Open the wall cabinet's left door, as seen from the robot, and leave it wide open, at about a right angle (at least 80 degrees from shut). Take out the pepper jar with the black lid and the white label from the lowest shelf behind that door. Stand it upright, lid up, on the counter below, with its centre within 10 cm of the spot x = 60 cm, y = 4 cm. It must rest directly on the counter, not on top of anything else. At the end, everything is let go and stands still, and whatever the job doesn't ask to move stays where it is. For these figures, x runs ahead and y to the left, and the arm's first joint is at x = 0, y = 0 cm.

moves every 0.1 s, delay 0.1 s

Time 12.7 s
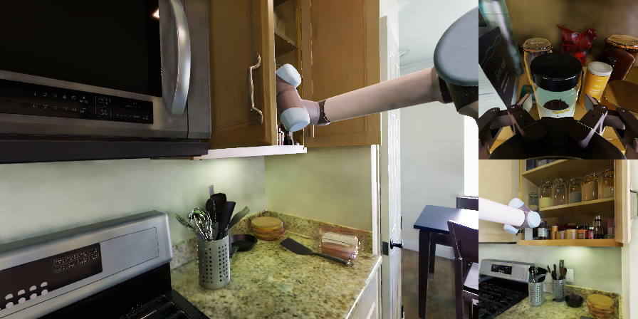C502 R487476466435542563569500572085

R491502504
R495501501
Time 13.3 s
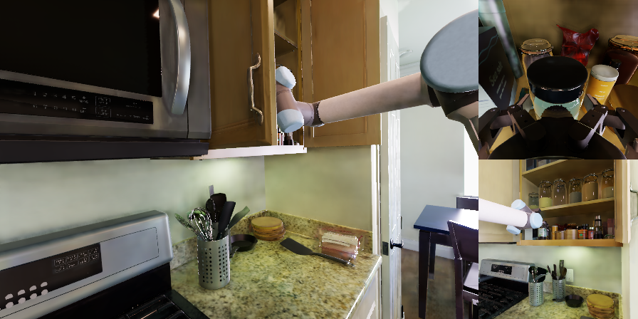C502 R484477468435542563569500572085

hold
hold
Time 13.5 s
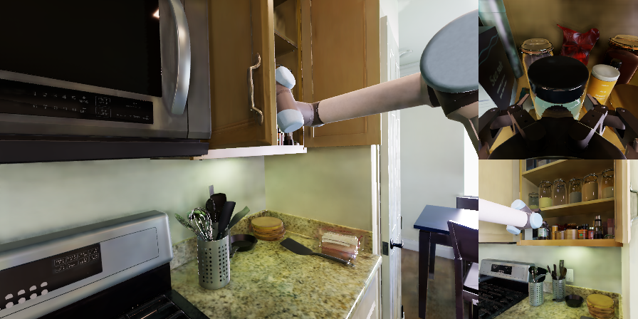C502 R484477468435542563569500572085

hold
R501500500500500500460
R501500500500500500460
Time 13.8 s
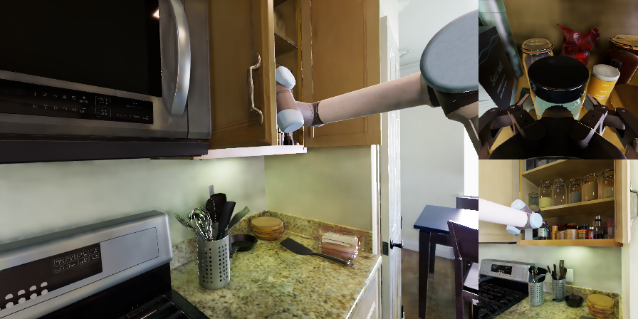C502 R484477468435542563569500572085

R501500500500500500460
R501500500
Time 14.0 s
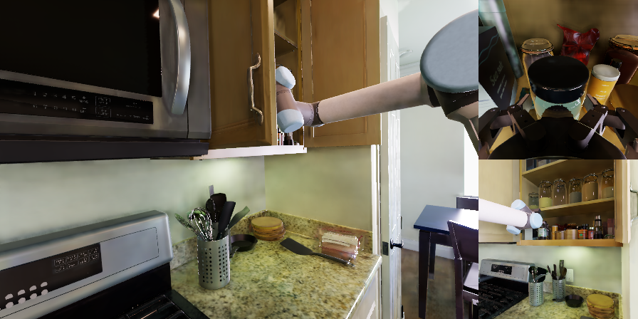C502 R484477468435542563569500572081

R500500500500500500460
R500500500500500500460
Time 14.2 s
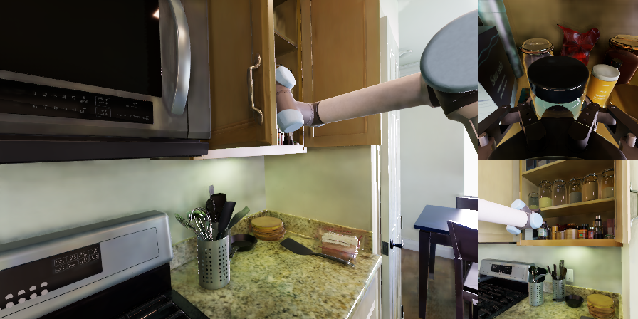C502 R484477468434542563569500572065

R500500500500500500460
R500500500500500500460
